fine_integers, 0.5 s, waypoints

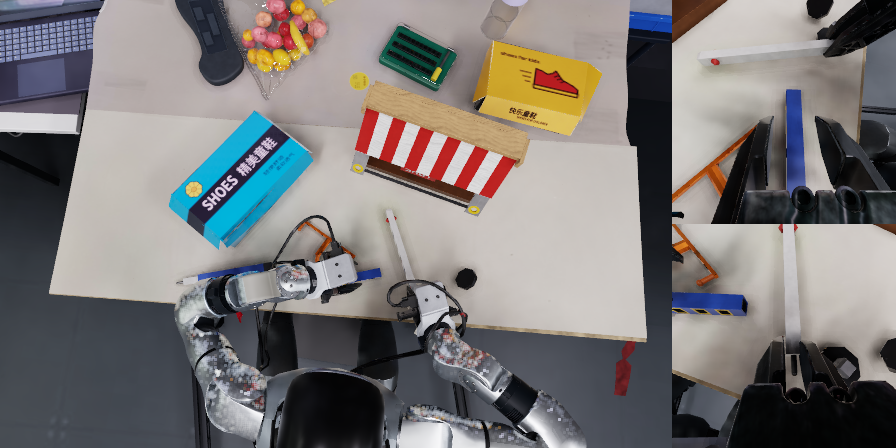R 223 -126 37, 64 30 -71, 43 -90 0, 12. L 231 -6 54, 27 -72 -64, -93 -36 1, 35. Camera 154 24 919, 19 3 -98, 17 -99 1
22269,-12627,3672,-26878,-6004,-11152,1240,23090,-572,5384,20444,-13928,9414,3520

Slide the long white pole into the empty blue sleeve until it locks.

23262,-17388,6786,-24438,-9195,-11150,0,23635,-1947,4737,20561,-13910,9434,3390
